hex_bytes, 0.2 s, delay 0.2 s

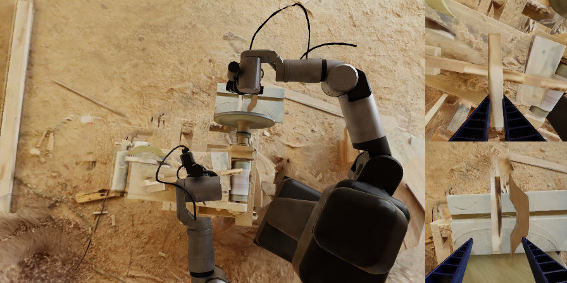R 128 1127 387, 2 99 17, 99 0 -11, 75. L -49 1070 29, -6 99 16, 94 0 34, 20. Camera 1172, 0 99 16, 100 0 0

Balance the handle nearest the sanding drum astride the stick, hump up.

8008008008008008004557FF7F98D77F780088DFFF
